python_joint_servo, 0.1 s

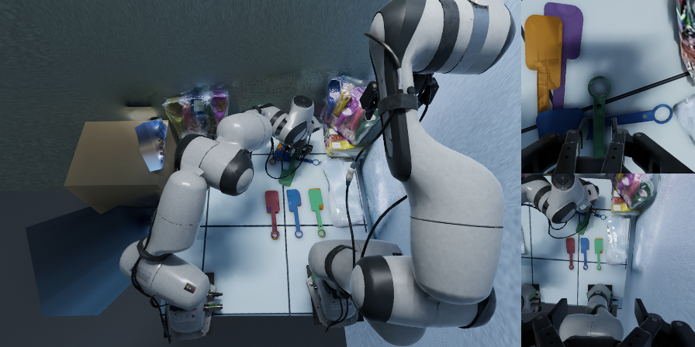R joints -5 -36 -4 -99 -2 63 -9, 271 -321 614, 0 0 -100, 0 -100 0, 90. L joints -31 45 -11 -90 10 133 -22, 541 -189 29, 0 -1 -100, -40 -92 1, 36. Camera -171 4 1183, 48 -2 -88, -7 -100 -1
right.servo_j([-0.086, -0.621, -0.070, -1.732, -0.040, 1.095, -0.163])
right.gripper.move(0.090)
left.servo_j([-0.538, 0.777, -0.189, -1.563, 0.167, 2.323, -0.380])
left.gripper.move(0.036)

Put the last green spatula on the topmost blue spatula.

left.servo_j([-0.544, 0.819, -0.184, -1.508, 0.182, 2.296, -0.352])
left.gripper.move(0.035)
